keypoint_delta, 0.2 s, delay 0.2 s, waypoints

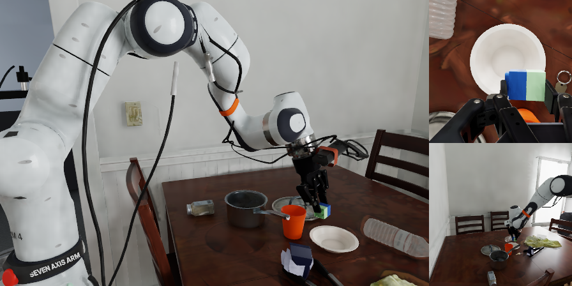R 306 391 757, 31 94 -15, -72 12 -68, 43. Camera 527, -1 24 97, 100 3 0

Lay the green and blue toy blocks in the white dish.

R528591488481503494549493542
